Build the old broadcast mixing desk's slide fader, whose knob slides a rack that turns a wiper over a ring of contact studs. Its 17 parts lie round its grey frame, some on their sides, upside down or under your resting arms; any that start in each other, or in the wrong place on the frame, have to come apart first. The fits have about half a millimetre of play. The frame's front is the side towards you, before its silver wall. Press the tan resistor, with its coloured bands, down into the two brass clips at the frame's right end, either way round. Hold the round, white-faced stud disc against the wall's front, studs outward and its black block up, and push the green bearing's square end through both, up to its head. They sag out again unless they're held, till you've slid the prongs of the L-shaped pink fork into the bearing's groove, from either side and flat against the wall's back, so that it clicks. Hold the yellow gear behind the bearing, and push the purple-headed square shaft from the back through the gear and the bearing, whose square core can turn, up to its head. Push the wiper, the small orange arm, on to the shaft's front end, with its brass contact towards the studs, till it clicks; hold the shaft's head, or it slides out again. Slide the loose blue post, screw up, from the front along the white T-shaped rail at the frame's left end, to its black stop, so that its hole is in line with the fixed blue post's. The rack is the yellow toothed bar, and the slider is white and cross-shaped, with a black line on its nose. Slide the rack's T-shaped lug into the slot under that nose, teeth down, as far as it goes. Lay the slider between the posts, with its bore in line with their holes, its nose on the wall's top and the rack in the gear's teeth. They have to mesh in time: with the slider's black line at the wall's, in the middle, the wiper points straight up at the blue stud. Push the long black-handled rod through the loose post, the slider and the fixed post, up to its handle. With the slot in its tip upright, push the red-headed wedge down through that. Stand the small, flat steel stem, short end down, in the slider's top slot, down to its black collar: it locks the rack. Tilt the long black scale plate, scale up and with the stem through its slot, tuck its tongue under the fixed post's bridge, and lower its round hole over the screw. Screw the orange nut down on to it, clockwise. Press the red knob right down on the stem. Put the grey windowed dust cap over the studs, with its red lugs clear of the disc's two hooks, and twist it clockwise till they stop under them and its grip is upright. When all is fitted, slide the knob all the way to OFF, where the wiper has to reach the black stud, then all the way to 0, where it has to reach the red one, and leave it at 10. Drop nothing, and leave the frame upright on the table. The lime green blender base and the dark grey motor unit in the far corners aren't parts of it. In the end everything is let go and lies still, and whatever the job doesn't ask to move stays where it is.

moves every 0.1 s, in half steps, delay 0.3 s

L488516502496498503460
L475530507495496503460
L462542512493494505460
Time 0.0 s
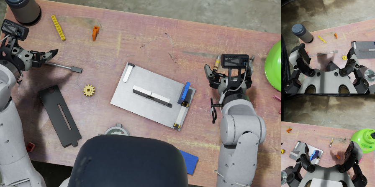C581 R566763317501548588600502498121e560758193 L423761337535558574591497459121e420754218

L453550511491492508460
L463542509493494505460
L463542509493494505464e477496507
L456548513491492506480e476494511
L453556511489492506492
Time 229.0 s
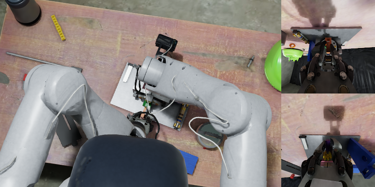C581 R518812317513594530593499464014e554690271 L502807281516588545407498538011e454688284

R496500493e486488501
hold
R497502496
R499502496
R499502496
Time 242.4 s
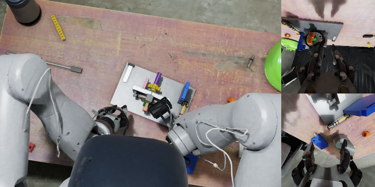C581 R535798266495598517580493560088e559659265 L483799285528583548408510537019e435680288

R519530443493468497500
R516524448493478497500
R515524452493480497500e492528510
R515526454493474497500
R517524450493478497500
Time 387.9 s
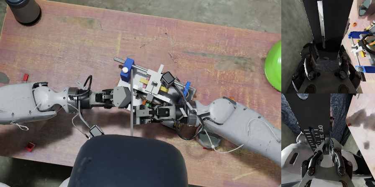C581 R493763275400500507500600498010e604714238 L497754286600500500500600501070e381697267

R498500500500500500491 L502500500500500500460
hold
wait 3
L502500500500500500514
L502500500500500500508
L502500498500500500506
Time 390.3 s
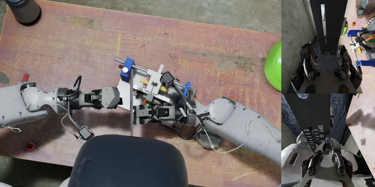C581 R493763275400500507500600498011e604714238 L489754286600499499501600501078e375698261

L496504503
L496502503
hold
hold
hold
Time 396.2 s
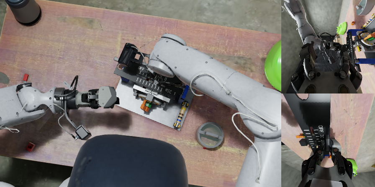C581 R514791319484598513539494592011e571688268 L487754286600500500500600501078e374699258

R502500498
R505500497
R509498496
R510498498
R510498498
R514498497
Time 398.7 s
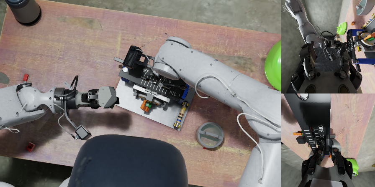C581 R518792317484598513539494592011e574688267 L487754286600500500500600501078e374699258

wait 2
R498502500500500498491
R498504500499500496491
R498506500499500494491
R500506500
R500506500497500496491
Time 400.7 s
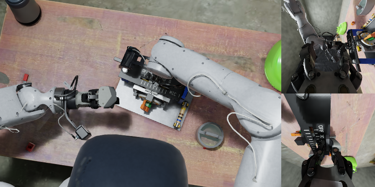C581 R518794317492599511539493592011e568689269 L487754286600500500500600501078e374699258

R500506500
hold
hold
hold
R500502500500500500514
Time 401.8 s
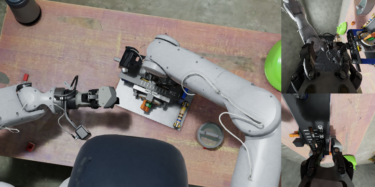C581 R518795317495599510539492592018e566690269 L487754286600500500500600501078e374699258

R500472498
R500458500
R500454502
R498462502
R500470502
R500482500
R500492500
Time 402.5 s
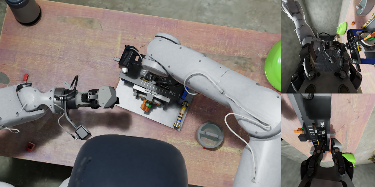C581 R518788317495599510538493592018e567686269 L487754286600500500500600501078e374699258

hold
hold
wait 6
R516498497498492500536
R533500491498484500536
R555500487500478500523
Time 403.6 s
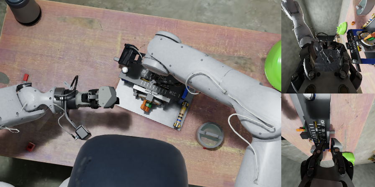C581 R518785317495599510538493592018e570683268 L487754286600500500500600501078e374699258

R567502479498472500506
R548500486500484498500
R550500486500484498500
R559502480498472500500e554500475
R558504484498480498500e548506476
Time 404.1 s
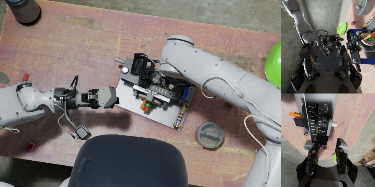C581 R529785314494599508521494598054e578681265 L487754286600500500500600501078e374699258

R549512482498482500500
R553522477498474502500
R555524479498480500500
R555528481498480498500
R555536479496476499500
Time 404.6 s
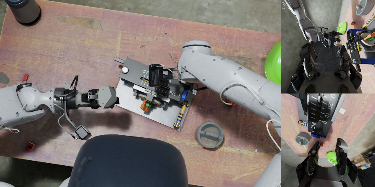C581 R542787310492600506497494600054e588681260 L487754286600500500500600501078e374699258

R555538477496480499500
R555538477496478501500
R558540474496476501500
R558540474496480499500
R557540477496480499500
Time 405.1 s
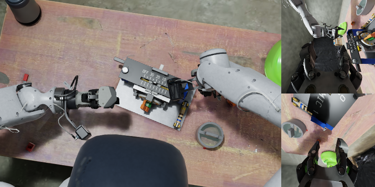C581 R555794307492600503475495597054e596684254 L487754286600500500500600501078e374699258

R559542476498476500500
R558540474498478498500e509496492
R560540474496480499500e502488500
R560534482497476496500
R554530483497480496500
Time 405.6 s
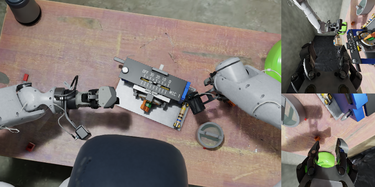C581 R568804302491600500455496589054e601687250 L487754286600500500500600501078e374699258

R532520488498490498500
R528518488498492498500
R526520489498488500500e491492508
R530520486498490498500e490492510
R525512493499492496500
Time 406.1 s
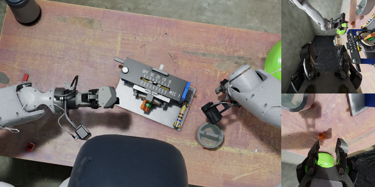C581 R578810300493600498441497581054e602686249 L487754286600500500500600501078e374699258

R518510497500494498500
R513508495498494500500
R513508493
R513510493498496498500
R513510491498494498500
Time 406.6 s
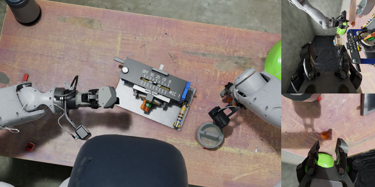C581 R583813298493600497436498577054e601686250 L487754286600500500500600501078e374699258

R513510491500494500500
R507508495
R505504493
R503504495
R503504495
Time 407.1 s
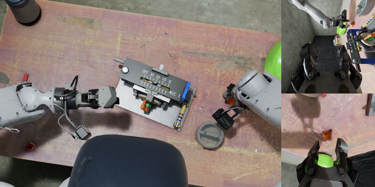C581 R585814298493600497433498574054e601686250 L487754286600500500500600501078e374699258

R501502496
R501502496
R503502495
R503502495
R501502496
R501502496
R501502496
R502502498
R502502498
R502518498
R502532498
R499528496498500498500
R497522496
R498520500
R498520498
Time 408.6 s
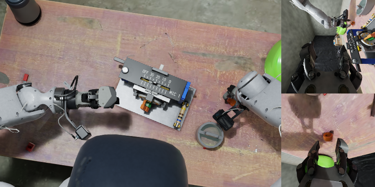C581 R586818297493600496433499574054e600689251 L487754286600500500500600501078e374699258

R498516498
R498514500
R500516500
R498516500
R498512498
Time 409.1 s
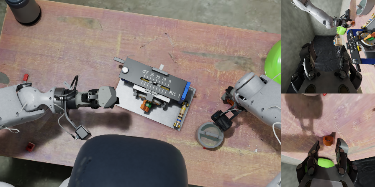C581 R586822297494600496433499574054e599692252 L487754286600500500500600501078e374699258

R498506498
hold
R498502500500500500460
R498502500500500500460
R498502500500500500460
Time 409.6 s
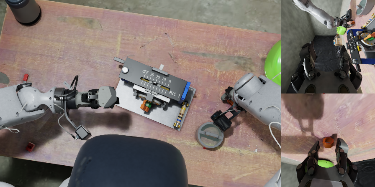C581 R586824297494600496433499574054e598693253 L487754286600500500500600501078e374699258

R498502500500500500467
R498502500500500500467
R500502500500500500467
hold
hold
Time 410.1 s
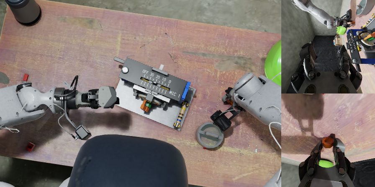C581 R586824297494600496433499575035e598693252 L487754286600500500500600501078e374699258

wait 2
R500482498 L502502500487500496468
R498462498 L504504499476500494468
R482446502 L504510497468500494480
R466444503502504502490 L504510497464500493500
R450446504503506504490 L504512497468500492500e503526493
R446448505503506504490 L504510497472500493500e502526489
R448452504 L504506501476498494500
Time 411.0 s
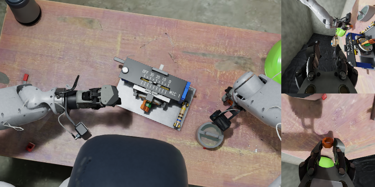C581 R582816296494600496434499575035e600688251 L488754287600494501506598479047e375701259

R447452502500504502490 L504504499478498494500
R445452503500504502490 L504504499476500494500
R442450503503504504490 L504506499475500495500
R444450503e482460510 L504506499476498492500
R444450503503502504490e476454515 L504506497476500492500
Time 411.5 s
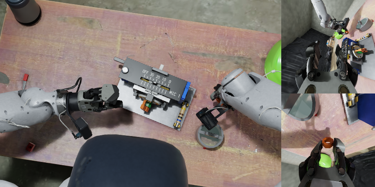C581 R569804296492600497438498579035e600681251 L489756287599490504511590457047e376705258

R448448504502502502490 L504506499475500495500
R447450502502504502490 L504504501476500494500
R442450505 L504506499476500494500
R442450503502502502490e468458512 L504506499476498494500
R440454504502504502490e464458515 L504504499476498492500e500518490
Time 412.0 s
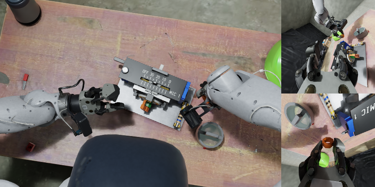C581 R554792296489599498443495582035e596673253 L489756287599485507516577438047e377708258

R442460503502504500490 L504504497474500493500e500518490
R437462502502504502490 L504506499476500494500
R433470501503502504490 L504506501476500494500
R429478502503504504490 L504504501476498492500
R429482500502504502490 L504504499476498492500
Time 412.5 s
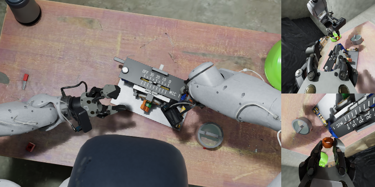C581 R539782296487599500447494585035e588666256 L490757287598482512520560423047e378711257

R429484502502504502490 L504506497475500495500
R427486502502504502490 L504506499475500495500
R429488502502504502490 L504504499476500492500
R429488500503504504490 L505504497472500491500
R429488500503504504490 L504506499466498492500
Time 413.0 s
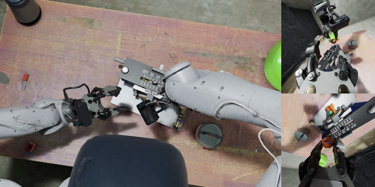C581 R521777296485599502452491588035e579664261 L491759288596480517524540411047e378713256

R455492499 L504504499481500496500
R471496500 L504504499480500494500
R476496503500502500490e489510506 L504506501468498492500e499514486
R482496502e495510505 L505508497464498491500e497514484
R492500500 L504506499464498491500
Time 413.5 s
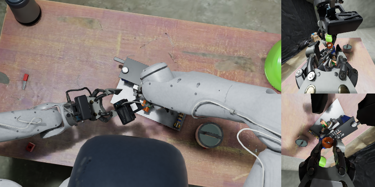C581 R508775296483599504455489589035e570663264 L491759288595479522526519405047e379715255

L506508499464500491500
L506506499464500491500
L506506499464498491500
L506506499466498490500
L505508497466500490500
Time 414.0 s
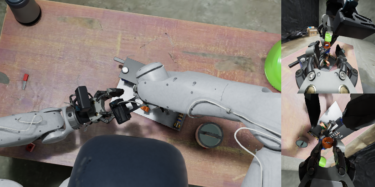C581 R505775296483598504456489589035e569665265 L492762289593480531527481406047e379717253

L506506499464500491500
L506506499464498491500e495508485
L506506499464498491500e495508485
L504508499464498491500
L504506499466500490500
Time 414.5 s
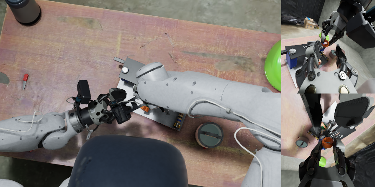C581 R505775296483598504456489589035e569665265 L493764290591484538525449418047e379718252

L504506497464500491500
L504506499464498491500
L505506497464498491500
L505508495464500491500
L504508497466500490500
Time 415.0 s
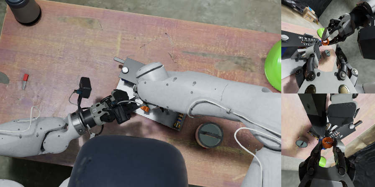C581 R505775296483598504456489589035e569665265 L494766291590490543521424438047e378719250

L504508499466500492500
L506506499464500491500e494502491
L506504499466500490500e494502489
L509504502466498490500
L513504506468498492500
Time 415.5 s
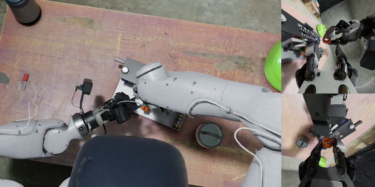C581 R505775296483598504456489589035e569665265 L495769291589498546515407467047e378718250

L511498502483500495500
L511496504
L511500506
L514500507
L514500507
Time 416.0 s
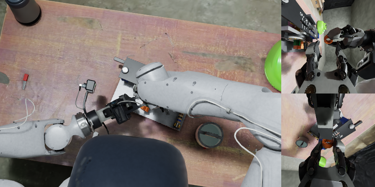C581 R505775296483598504456489589035e569665265 L497770292588504547509401492047e378719250

L514498507
L509498506
L505498503
hold
hold
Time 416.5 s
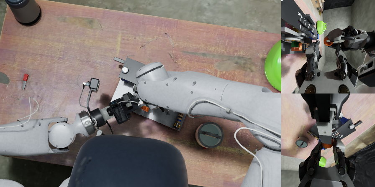C581 R505775296483598504456489589035e569665265 L500771293588504547509401492047e380720251

hold
L511500506
L518500511
L514500509
L512500508
L511502506
L513500506
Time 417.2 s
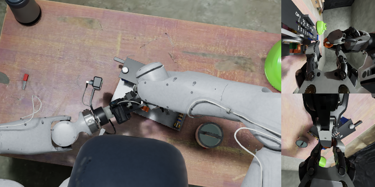C581 R505775296483598504456489589035e569665265 L502771294588504547509401491047e381721252

L507500505
L507498505
L509500506
L511500506
L507500503
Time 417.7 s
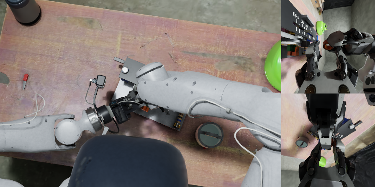C581 R505775296483598504456489589035e569665265 L505771296588504547509401491047e383722253

hold
L500500502500500500460
L500500502500500500460
L500500500500500500467
L500500500500500500467
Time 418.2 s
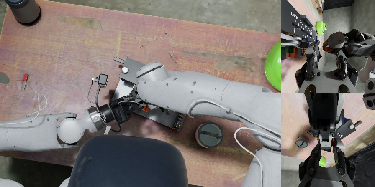C581 R505775296483598504456489589035e569665265 L506771296588504546509401491034e384723254

L500500500500500500467
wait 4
R500500500500500500514
R500500500500500500508
R500500500500500500506
hold
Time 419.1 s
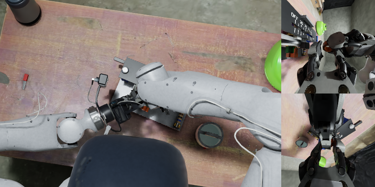C581 R505775296483598504456489589035e569665265 L506771296588504546509401491034e384723254

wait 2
R502486500
R504472497
R504460499
R506458499
R504466501
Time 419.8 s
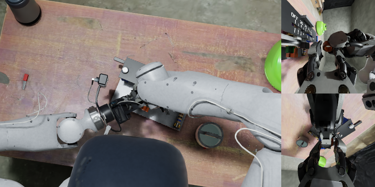C581 R505772296483598504456489589043e569663264 L506771296588504546509401491034e384723254

R504474501
R502486500
R502494502
Re508508500
hold
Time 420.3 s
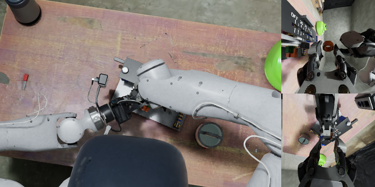C581 R506765296483598504456489589043e571659262 L506771296588504546509401491034e384723254

hold
hold
hold
hold
hold
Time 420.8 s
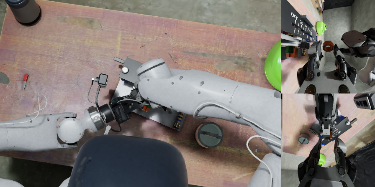C581 R506765296483598504456489589043e573659261 L506771296588504546509401491034e384723254

R511490496501500504500 L503506514493496505490
R523478493502500508500 L503510528488494513490
R547486491501500516500 L507506537487494517490
R563500488502498522500 L507508544486492521490
R557506487502502518500 L507500533491494514490
R554508483500502518500e586536450 L507498527492496510490
R562508484500498522500 L504508530489494514490
R572510482501502524500 L505504536489494516490
